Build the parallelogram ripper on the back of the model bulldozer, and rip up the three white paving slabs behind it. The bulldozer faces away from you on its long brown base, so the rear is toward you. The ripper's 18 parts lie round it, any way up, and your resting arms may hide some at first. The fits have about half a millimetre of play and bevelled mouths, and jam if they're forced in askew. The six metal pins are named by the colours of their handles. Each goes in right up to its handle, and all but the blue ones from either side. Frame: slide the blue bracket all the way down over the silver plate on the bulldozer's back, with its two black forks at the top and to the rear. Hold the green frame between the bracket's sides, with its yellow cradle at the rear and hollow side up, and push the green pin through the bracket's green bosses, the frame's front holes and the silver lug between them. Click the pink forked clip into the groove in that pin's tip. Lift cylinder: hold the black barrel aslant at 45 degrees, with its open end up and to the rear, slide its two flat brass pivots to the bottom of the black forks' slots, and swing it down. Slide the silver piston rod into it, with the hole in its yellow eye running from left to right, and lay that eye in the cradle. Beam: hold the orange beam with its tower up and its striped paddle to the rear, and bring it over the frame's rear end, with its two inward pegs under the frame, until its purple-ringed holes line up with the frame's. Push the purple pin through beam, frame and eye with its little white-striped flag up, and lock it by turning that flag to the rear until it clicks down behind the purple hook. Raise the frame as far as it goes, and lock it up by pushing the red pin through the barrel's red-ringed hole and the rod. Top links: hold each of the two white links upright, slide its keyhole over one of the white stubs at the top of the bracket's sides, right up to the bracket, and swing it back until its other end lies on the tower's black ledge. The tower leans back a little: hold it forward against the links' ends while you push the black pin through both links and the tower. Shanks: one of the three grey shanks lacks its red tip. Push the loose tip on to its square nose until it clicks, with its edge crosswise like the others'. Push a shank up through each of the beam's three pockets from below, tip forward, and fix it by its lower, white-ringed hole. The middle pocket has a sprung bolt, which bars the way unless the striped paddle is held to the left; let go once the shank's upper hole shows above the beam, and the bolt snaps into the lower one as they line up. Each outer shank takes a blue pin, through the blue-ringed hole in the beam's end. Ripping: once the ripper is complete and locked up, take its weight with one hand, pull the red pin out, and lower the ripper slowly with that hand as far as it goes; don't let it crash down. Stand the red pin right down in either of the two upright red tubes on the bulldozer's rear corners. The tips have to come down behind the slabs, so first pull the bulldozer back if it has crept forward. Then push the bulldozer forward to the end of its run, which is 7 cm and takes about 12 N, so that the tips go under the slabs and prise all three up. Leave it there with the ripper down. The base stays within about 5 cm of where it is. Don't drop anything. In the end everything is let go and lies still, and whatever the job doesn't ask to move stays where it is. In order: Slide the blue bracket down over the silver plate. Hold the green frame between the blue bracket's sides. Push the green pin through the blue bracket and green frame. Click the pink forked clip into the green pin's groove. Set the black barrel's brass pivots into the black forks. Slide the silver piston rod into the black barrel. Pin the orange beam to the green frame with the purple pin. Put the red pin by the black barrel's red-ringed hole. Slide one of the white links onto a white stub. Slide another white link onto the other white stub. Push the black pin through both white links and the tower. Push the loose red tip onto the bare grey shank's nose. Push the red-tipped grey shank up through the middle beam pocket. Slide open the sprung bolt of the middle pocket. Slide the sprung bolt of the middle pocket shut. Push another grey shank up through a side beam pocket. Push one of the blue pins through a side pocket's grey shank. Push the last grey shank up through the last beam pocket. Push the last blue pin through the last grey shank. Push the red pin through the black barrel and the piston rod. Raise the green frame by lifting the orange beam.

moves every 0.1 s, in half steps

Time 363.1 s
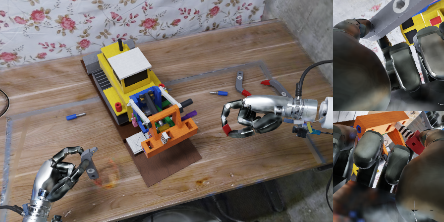C555 R535648341414513451548493413013e626651260 L448660328586475545464531588010e431646193

R441460507485492522490 L550468501485524472492
R439460506483494522490e482512536 L552466501486524471492
R440458505482494524490e478512531 L554466502486524471492
R445466502483494522490 L555464506485524472492
R447466502485494522490 L554462508484524472492
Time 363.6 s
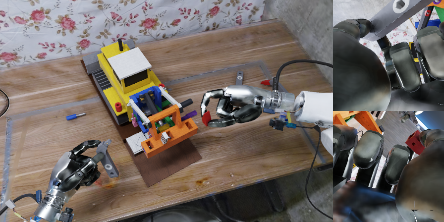C555 R521637342416489446555491417013e620655268 L460652329585458532492550586010e426642195

R451466502484492524490 L555460511482522471492
R455466503484492524490 L557460513481520473492
R457468504484494524490 L560460516481518473492
R460468502484492524490 L560462516482518471492
R462472501484492524490 L567464514482518469492
